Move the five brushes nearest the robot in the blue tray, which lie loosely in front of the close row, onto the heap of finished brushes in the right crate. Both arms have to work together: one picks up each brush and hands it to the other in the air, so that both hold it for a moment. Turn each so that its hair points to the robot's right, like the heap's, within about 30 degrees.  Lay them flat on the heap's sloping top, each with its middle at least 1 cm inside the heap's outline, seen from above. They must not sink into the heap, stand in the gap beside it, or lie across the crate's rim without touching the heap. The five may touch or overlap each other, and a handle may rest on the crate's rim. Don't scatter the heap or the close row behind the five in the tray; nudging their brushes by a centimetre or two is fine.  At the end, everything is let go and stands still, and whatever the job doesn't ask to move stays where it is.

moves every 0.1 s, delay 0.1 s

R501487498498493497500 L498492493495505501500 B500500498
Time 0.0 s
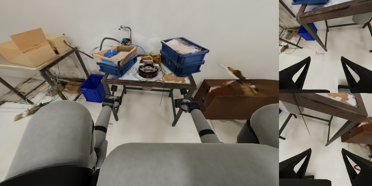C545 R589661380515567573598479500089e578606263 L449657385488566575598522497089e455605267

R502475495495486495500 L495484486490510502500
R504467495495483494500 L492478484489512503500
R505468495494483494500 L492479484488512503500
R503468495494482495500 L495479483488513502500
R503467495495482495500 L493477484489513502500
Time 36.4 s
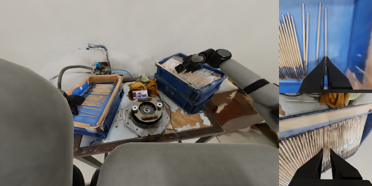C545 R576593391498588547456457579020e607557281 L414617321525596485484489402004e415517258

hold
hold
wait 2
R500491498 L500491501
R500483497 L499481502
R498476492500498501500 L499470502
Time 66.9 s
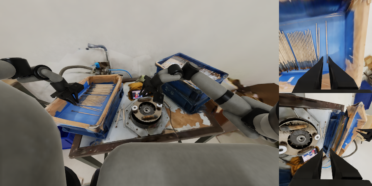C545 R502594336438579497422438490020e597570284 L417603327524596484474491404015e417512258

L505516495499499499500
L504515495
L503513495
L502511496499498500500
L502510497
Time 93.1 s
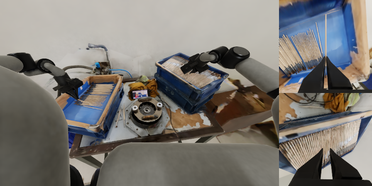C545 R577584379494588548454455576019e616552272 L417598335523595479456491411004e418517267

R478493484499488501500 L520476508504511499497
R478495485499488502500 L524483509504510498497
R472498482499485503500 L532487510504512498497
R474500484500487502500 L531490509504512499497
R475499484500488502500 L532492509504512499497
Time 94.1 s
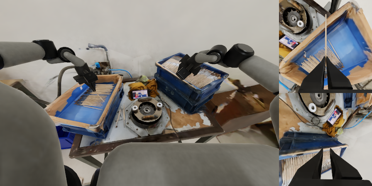C545 R552581364468587538429452552019e617551270 L442591341520596480426501433004e421515271

R472497483500486503500 L532494509504512498497
R469497481501484503500 L533495510505513498497
R472497484500487503500 L531495509505511498497
R473497484500487503500e495500508 L533496508504512498497
R468496481500484503500e493501510 L533496509504513498497
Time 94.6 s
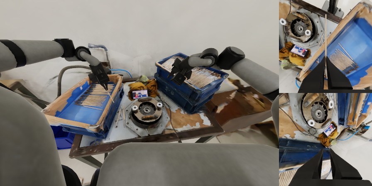C545 R539582356456585529422448536019e615554272 L457591344518597481415506448004e424517277

R473496484501487503500 L531496508504511498497
R474495485501487503500 L531497508504511498497
R470497481500484503500 L534497508504513498497
R473497483500486502500 L531497507504511498497
R475497484500487502500 L532498506504511498497
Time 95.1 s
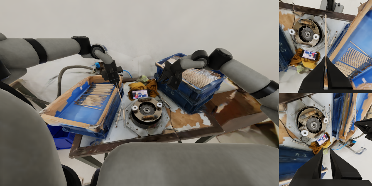C545 R524581347445582517420443517019e611556277 L472590348516597484406510467004e428519283

R472498482500485502500 L532498507504512498497
R475499483500487502500 L530497507503511498497
R476503484501487502500 L532498506503511498497
R475509484501486501500 L531499507503511499497
R475511485500487501500 L530498507503510498497
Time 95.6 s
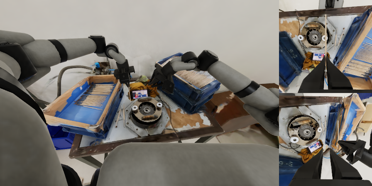C545 R511582340439579504421439500019e605561282 L486591351516598486402514485004e434523290

R483512492501492500500 L526498505502507499497
R491515496502496499500 L518499504501503500497
R494516495501497499500 L513499504
R495515495 L512498504501501500497e510496505
R495511496 L509497504e509495504
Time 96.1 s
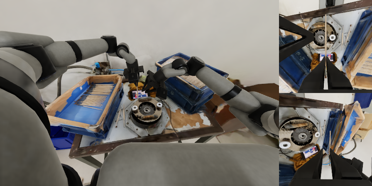C545 R505588337438579499422438492019e599566285 L497592352516598486401516493004e440525295

R495509496 L508497503
R496509496500497500500 L508495503502502500497
R496508496 L507496503
R496507497 L507496503
R496507496 L508496503
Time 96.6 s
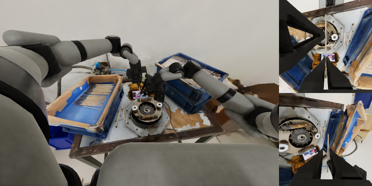C545 R503592337438579498422438491019e598569285 L500592353516598486401515495004e442525297

R498506496 L505496503
R499503497 L502496502
R500501497 L499495502
R500501497 L499496502
R500501497 L500495502
R500501497 L499495502
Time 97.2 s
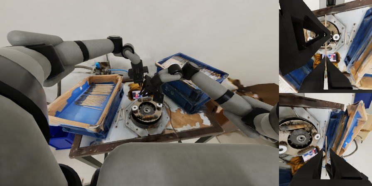C545 R502594336438579498422438491019e597570285 L502592353516598486401515495004e443526297

L500496502
L500498501
hold
hold
R500500500500499500480
R500500500500500500480
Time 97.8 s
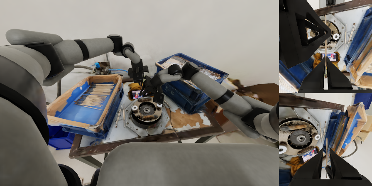C545 R502594336438579497422438490013e597570285 L502592353516598487401515495004e443525297

R500500501500500500493
hold
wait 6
L501500500500501500514
L501500500500501500513
L500500500500500500510
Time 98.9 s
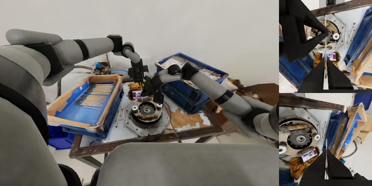C545 R502594336438579497422438490003e597570285 L502591354516598487401515495010e443525297

hold
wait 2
L496491500
L491481501
R510498505 L478483498499497500500
R521496511500501500497 L464493495498493501500
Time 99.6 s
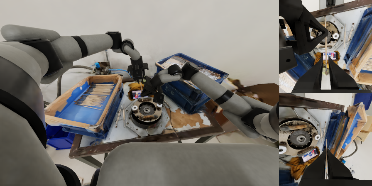C545 R502594336438579496422438489003e597570284 L501587354516598487401516496015e443523296

R517496511 L472500495498495502500
R520493513500507499497 L476502493497491501500
R525492515500511499497 L474501491497487501500
R524494516501511499497 L472502493497488501500e488488484
R523497513500512498497 L470501495497487501500
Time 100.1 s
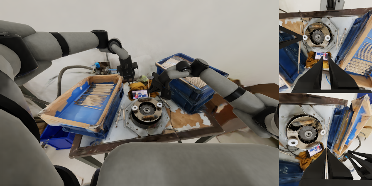C545 R513592342441580503420441496003e602566282 L487586351516598485403513481015e436518290

R527496515499515498497 L470500493497485501500
R525496515500513498497 L476499494497488500500
R525496515500513498497 L472500494497487501500
R527495515500516498497 L470502492496485501500
R526495514500514498497 L473502492497488501500
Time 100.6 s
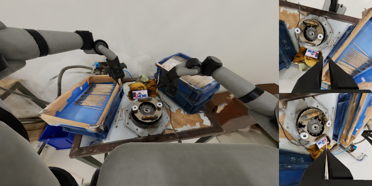C545 R525590348446583515418444513003e609562277 L473586348518597484410510459015e430514282

R525496513499513498497 L471501493497487501500
R528496516499515499497 L470501492496485501500
R525496515500513498497 L475502492496488501500
R525496513500513498497 L472502492497488502500
R528495515500515498497 L469501491496486502500
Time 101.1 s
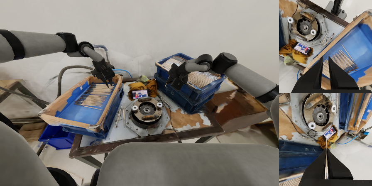C545 R538588355455585527421448532003e614557272 L460587345520597483421505439015e426512275

R526496514501513498497 L474502492496488501500
R525496513500513498497 L472502492496487501500
R528495515500516497497 L468503491496485501500
R526495514501514497497 L472503491496488502500
R526497512500513497497e505488496 L470505491496487502500
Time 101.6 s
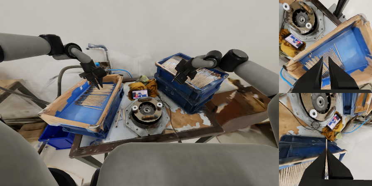C545 R551585362466586537428451549003e617553269 L447587342522596482436500423015e423510270

R531497515500515497497e504488497 L470508491496485501500
R527495514500513497497 L475508491496487501500
R526494514501513497497 L474513491496486501500
R532493517501516496497 L475520490496485501500
R528493515501513496497 L479520491496488501500
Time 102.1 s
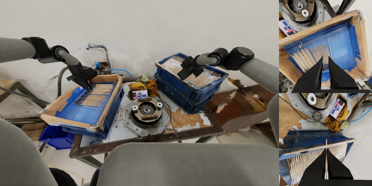C545 R563584368479588543439454564003e618549268 L434590339523596483455495411015e421510266

R526495514501512497497 L482525491496489500500
R528496515501514497497 L486530494497489500500
R530497515500515497497 L485534491496489500500
R516497509500508498497 L491522492497494500500
R510504506501504499497 L496518496
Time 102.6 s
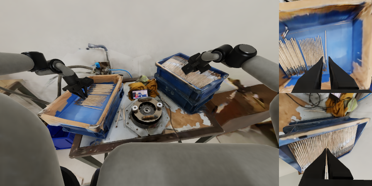C545 R576582375493588547452456576003e618549269 L425602336525595482472489405015e420513266

R510512505 L497520498
R511514506500503500497 L497521497
R508514504 L498519496
R504510503500502500497 L499514498
R505508503 L499513497
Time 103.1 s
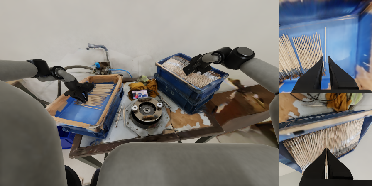C545 R580586377496588547454456577003e618550269 L424609335525595482474489404015e420516268

R504508502 L499512498
R505508503 L499511498
R504508503500502500497 L499511498
R504508502 L499511498
R503506501 L500508498
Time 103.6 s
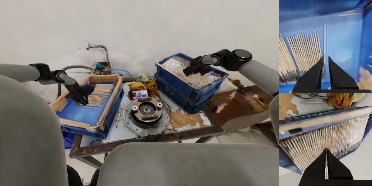C545 R582589378498588547455457578003e617551270 L423613335525595482474489404015e420518269

R503503501 L500505499
R501502501 L500503499
L500503499
R501502501 L500503499
L500503499
hold
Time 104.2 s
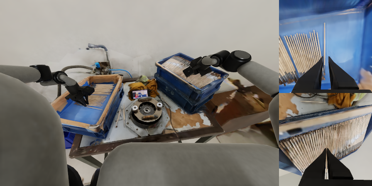C545 R583590378498588547456457579003e617552270 L423614335525595482474489404015e420519269

hold
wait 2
R500502500 L499504501
R500503500 L498507501
R500504500 L499507501501501500500
R500505500 L500506500
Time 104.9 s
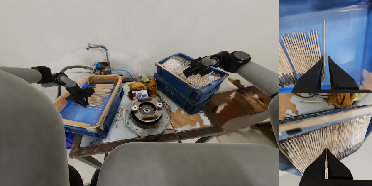C545 R583590379498588548456456578003e617552269 L422616334525595482473489404015e420520270

R499506499 L500506501
R499507499 L500506500
R499507499 L501505500
R499504500 L501502500
R500502500
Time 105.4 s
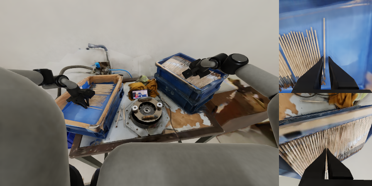C545 R583593379498588548456456578003e617553269 L422619334525595483473490404015e420521271

hold
hold
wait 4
L501502500500500500484
L501502500500500500484
L502501500
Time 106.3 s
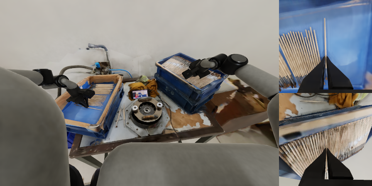C545 R583593379498588547456457579003e617553269 L422619334525595483472490404005e420521271

L501501500
L501501500
L502501500
L501502500
L501501500
L502501500
L501502500
L502501500
L502501500
L501501500
R500500500501500501518 L501494501
R500500500501500501518 L501487502
R500501499500500500514 L499477503
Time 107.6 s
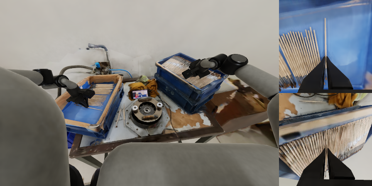C545 R583593379497588548456456578012e617553269 L422619334525595482472490405004e420521270

L499469504
R500490498 L497463505501501500497
R500480495 L496460505501502500497
R498471492500499500500 L502458506502508499497
R496467490500497500500 L507456507504513499497
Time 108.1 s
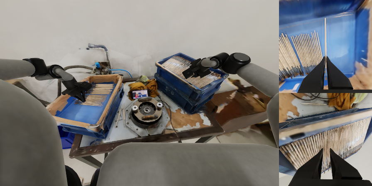C545 R581590377496588547455456578019e618552268 L422605336524595482468490406004e420516268

R484475486500492501500 L515463507504514499497
R475484484500487502500 L520470507504513499497
R477493486500488502500 L516480504502510499497
R477495488501489502500 L519485505502510499497
R472499485500487503500 L526489506503512499497
